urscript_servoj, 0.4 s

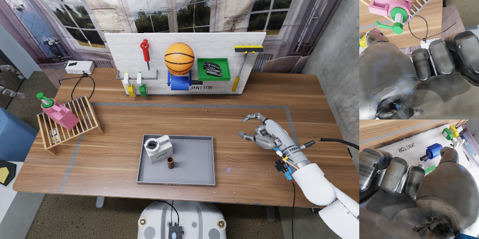R joints -92 -66 13 -126 20 -5 -7, 501 -217 230, 34 74 -58, -91 41 0, 48, tips -61 -131 236, -58 -188 238, -27 -138 139, -6 -140 136, 14 -147 129. L joints 14 77 23 -59 -1 -20 -50, 603 584 317, 12 -24 -96, 90 44 1, 80, tips -71 110 238, -73 206 238, -27 136 142, -7 138 139, 12 145 130. Camera 152 3 853, 52 1 -85, 2 -100 -1
servoj([-1.6054, -1.1449, 0.2346, -2.2001, 0.3508, -0.0913, -0.1269]) # right
rq_move(128) # right
set_thumb([-0.061, -0.131, 0.236]) # right
set_index([-0.058, -0.188, 0.238]) # right
set_middle([-0.027, -0.138, 0.139]) # right
set_ring([-0.006, -0.140, 0.136]) # right
set_little([0.014, -0.147, 0.129]) # right
servoj([0.2513, 1.3395, 0.4062, -1.0220, -0.0128, -0.3487, -0.8651]) # left
rq_move(39) # left
set_thumb([-0.071, 0.110, 0.238]) # left
set_index([-0.073, 0.206, 0.238]) # left
set_middle([-0.027, 0.136, 0.142]) # left
set_ring([-0.007, 0.138, 0.139]) # left
set_little([0.012, 0.145, 0.130]) # left

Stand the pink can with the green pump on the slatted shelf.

halt
